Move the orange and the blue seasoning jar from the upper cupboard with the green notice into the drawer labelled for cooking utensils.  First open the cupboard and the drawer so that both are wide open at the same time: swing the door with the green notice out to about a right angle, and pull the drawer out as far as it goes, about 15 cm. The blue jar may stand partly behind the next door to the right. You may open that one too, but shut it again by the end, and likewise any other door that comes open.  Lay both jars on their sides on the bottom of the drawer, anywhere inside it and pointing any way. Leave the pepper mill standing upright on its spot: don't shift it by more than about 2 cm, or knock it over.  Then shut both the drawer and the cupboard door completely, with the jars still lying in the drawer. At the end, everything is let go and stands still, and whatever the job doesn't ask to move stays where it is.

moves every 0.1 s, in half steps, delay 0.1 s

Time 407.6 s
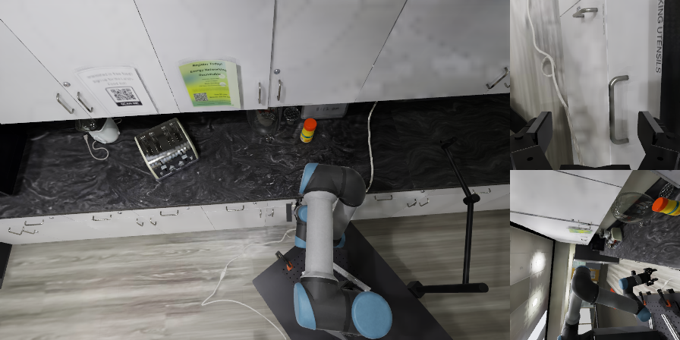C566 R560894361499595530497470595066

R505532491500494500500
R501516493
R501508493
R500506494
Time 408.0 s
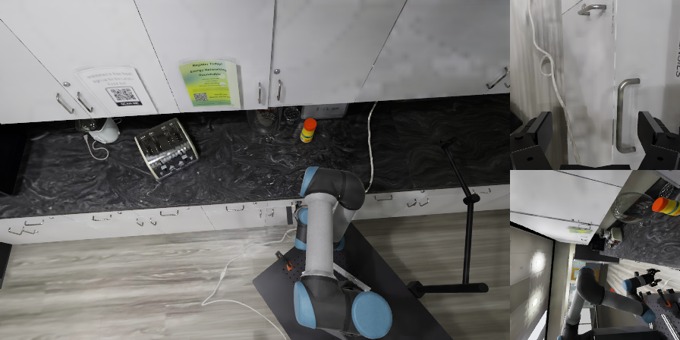C566 R561899360498595531493469595066

R500504494
R501502496
hold
hold
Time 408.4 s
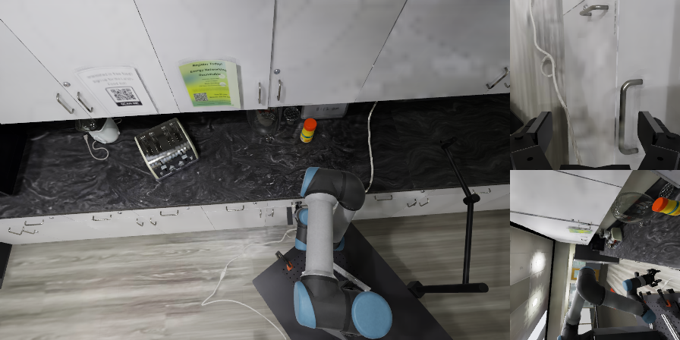C566 R561899359498595531493469595066

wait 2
R502518507503500500500
R507536516
R512562526506500500500
R517580535506500500500
R517586538
R516588537504500501500
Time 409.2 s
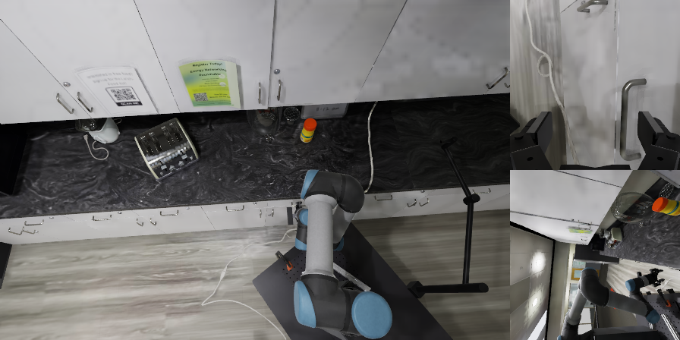C566 R562905362498595532493468594066

R513582534
R510574532
R505564528
R502554525
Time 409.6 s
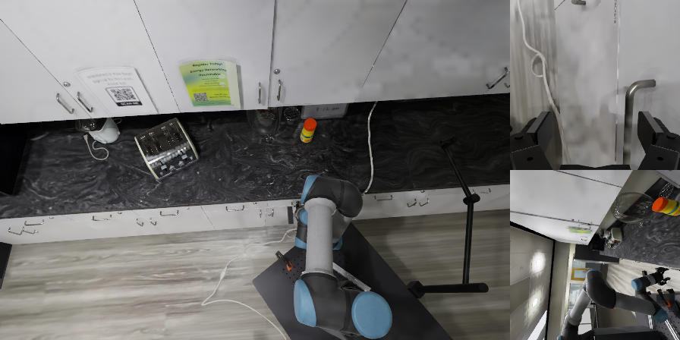C566 R564915366497594533494467594066

R500548521
R500542518
R501528493502502494500
R503516466502504488500
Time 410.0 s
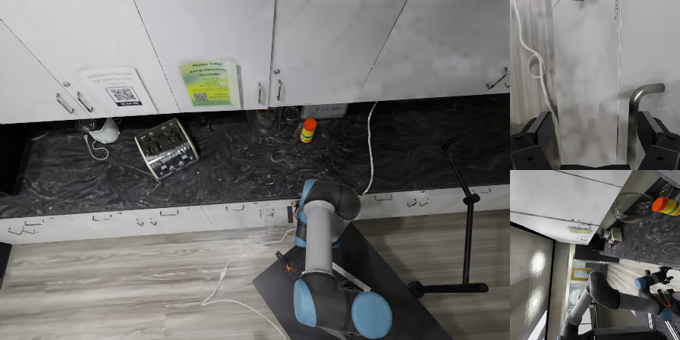C566 R564921369497594534494466594066

R503506437503506481489
R506500416502508476489
R506496409502508476484
R506496409502508476484
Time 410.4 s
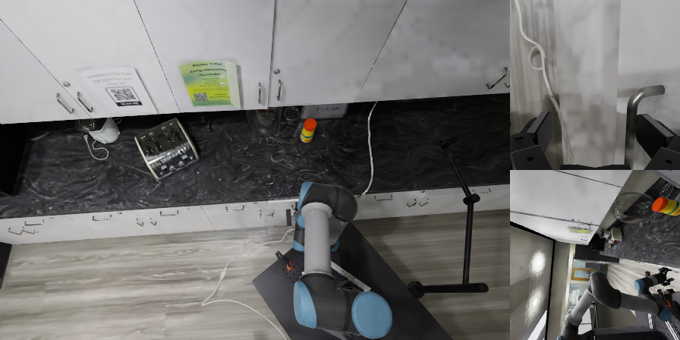C566 R565922364504593535493465593064

R502486429500506482489
R500500500500500500495
R500500500
R501514511
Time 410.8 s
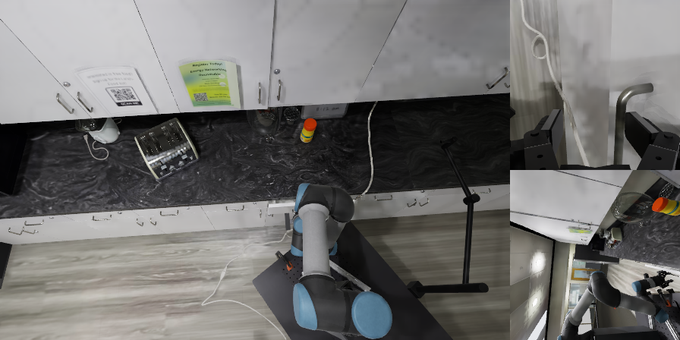C566 R565921359509593536493464593050

R501512511
R500512506
R501512498
R502510494
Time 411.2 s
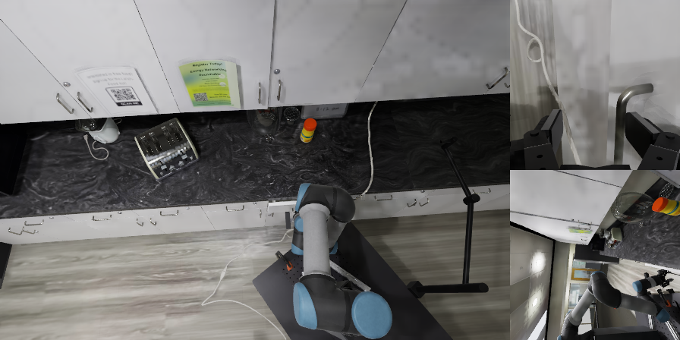C566 R565921362507592538493463593050

R502510491
R503510490
R502510488
R502514488493502499500
R503516487490502499500
R503520487487502500500
R503520484488502498500
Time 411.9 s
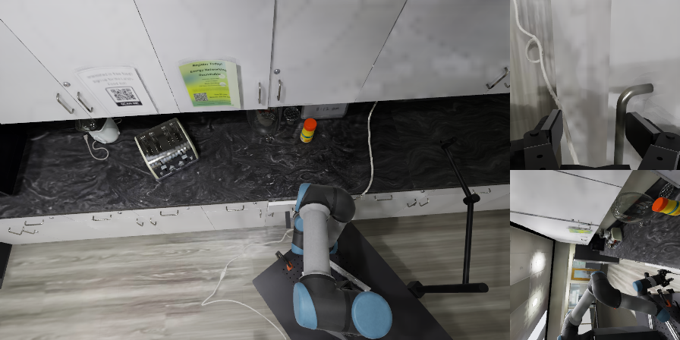C566 R565921362507593537493463593050

R503520481491502498500
R500500500500500500500
R500500500
R498498499
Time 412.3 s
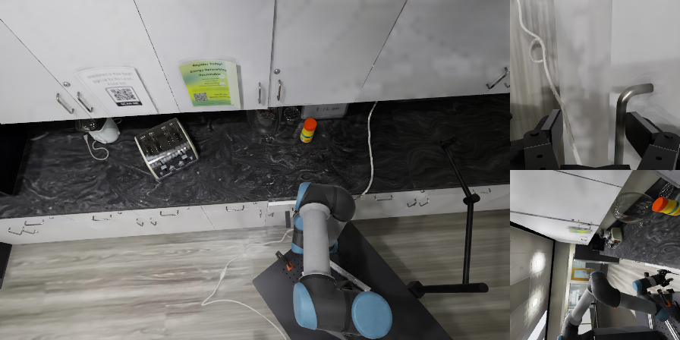C566 R565921362507593536493464593050

R499498507
R499498507
R499500507
R499498507
R499498507
R499498507
R501498496500500497500
R502496486500500494500
R502496476499500492500
R503496466501500490500
R503496463501500490500
R502498460501500490500
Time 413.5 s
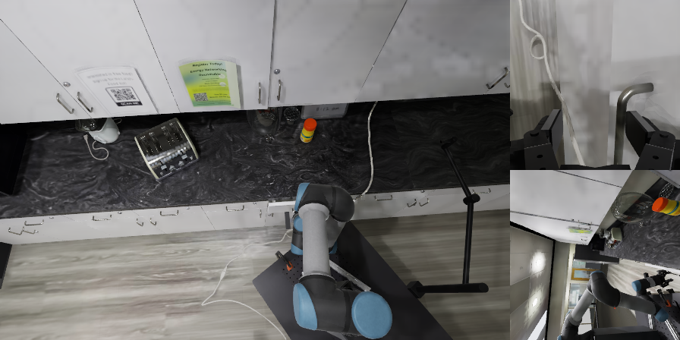C566 R565920361509593536492464593050

R499484467499500492500
R495468475500500494500
R485434477492500501500
R476404482486500507500
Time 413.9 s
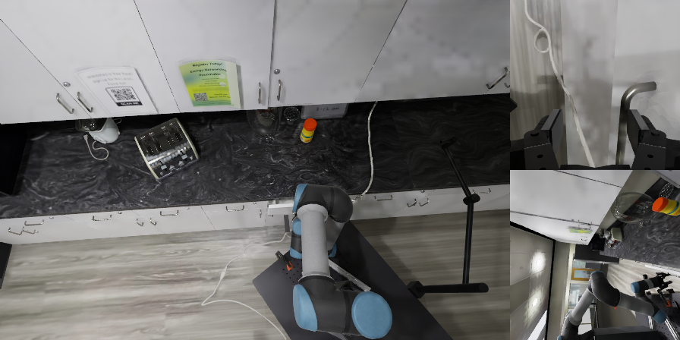C566 R565919356512593536491465593050

R468380489481498513500
R461366493480498517500
R454378521486498520500
R450394547493496520500
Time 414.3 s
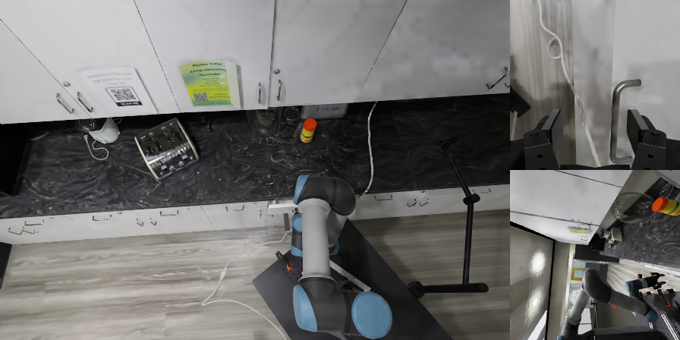C566 R562906354508595529492471595050

R450422568501496517500
R456442580508496515500
R467462567508498509500
R477476549508498506500
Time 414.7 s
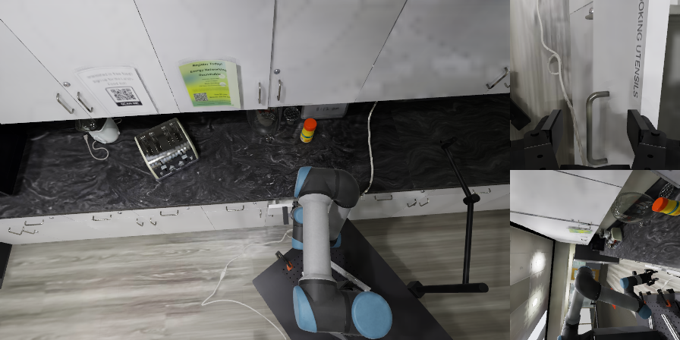C566 R556897359500596528493472596050

R487484534505500504500
R492488522
R496492517
R496492515
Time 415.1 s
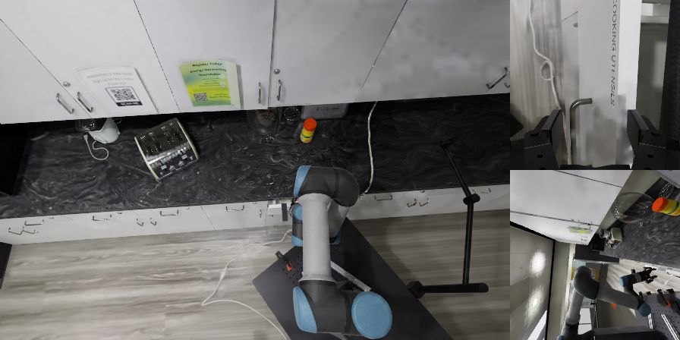C566 R554895363498596529493470595050

R497494513
R498494509
R499496504
hold
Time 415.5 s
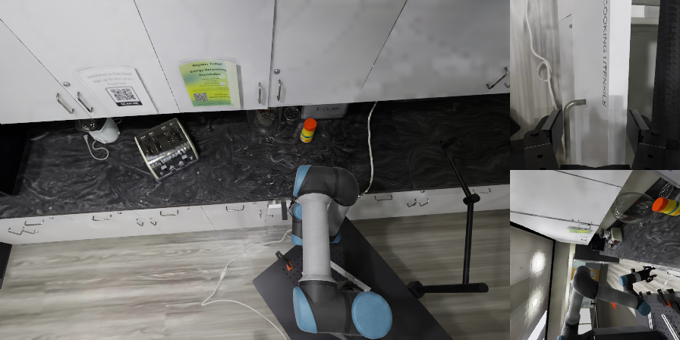C566 R554894365498595530494470595050

hold
hold
R501502496
R501502496
R501502496
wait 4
R500512506510500501500
R500522513520500501500
R500532518527500502500
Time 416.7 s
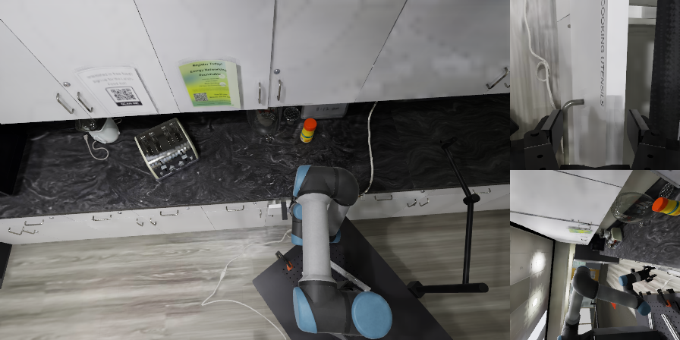C566 R554894365498595532493468595050

R499538526530500502500
R499542526524500502500
R499542523517500501500
R499540520510500501500
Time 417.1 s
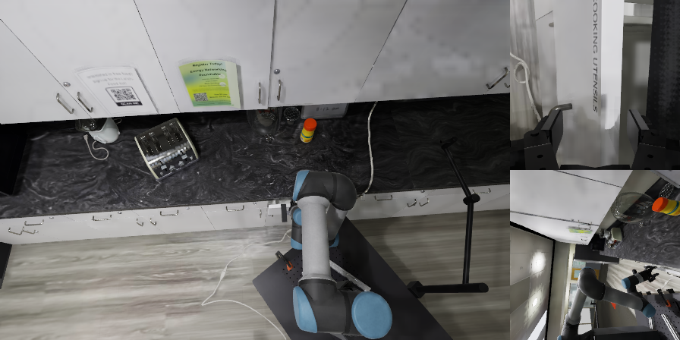C566 R554898368497591542494458591050

R497538519
R499528502499500502500
R499520483494500500500
R498512456487500500500
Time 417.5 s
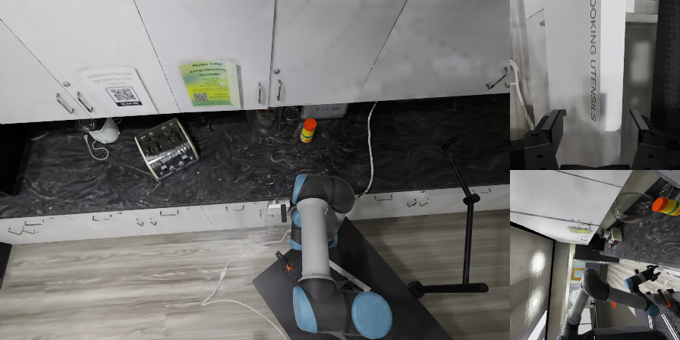C566 R554902370497589545494455589050

R497506435480500499500
R499502418474500499500
R496500405470498498500
R496498400467498499500
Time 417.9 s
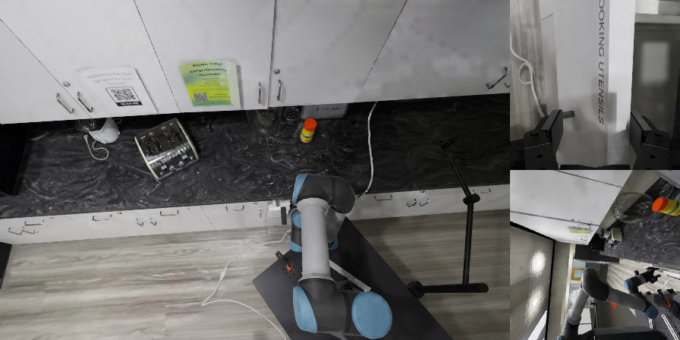C566 R554903363498592539494461592050

R496496397467498499500
R497496398469500497500
R496496400470500498500
R496496415473500498500
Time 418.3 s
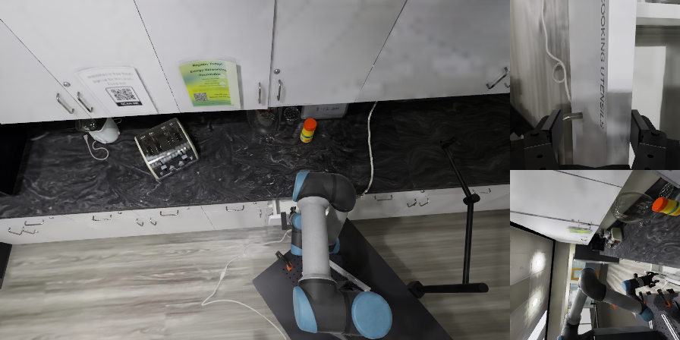C566 R554903351498596526493474596050

R495496428477500499500
R497496451484500500500
R497496469490500499500
R497498485
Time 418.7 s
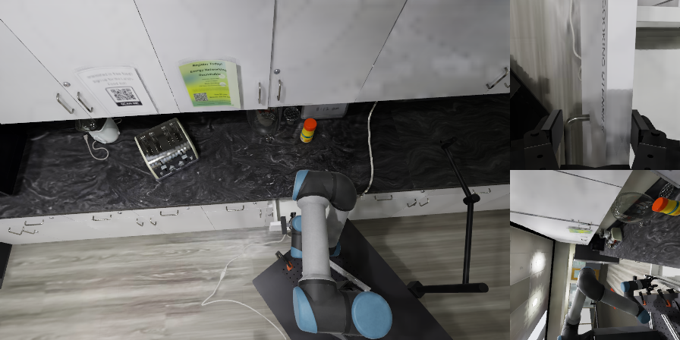C566 R554903342499599517493483598050

R498498493
R500500500500500500500
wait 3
R499500504
R499500507
R498498512
R500496516
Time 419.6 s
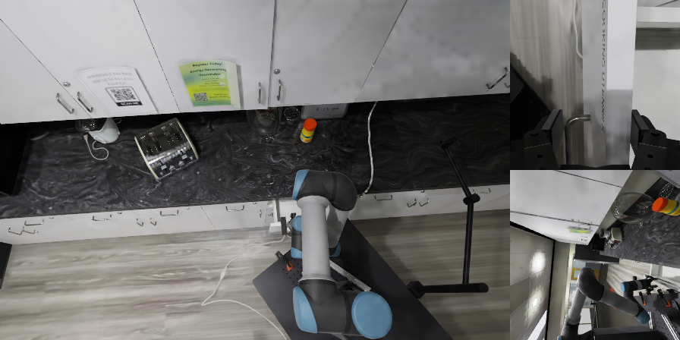C566 R554903342499599516493484598050

R499472517
R497448519
R493408530503504505500
R488376542505506512500
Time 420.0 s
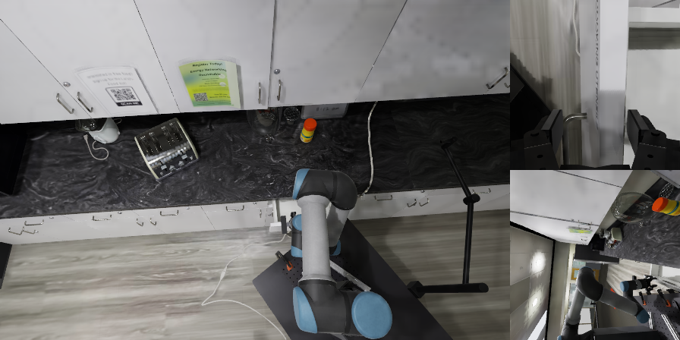C566 R554900343499599516493484598050

R480342564509512523500
R473316582513518532500
R468298594515522539495
R465286601516524543495
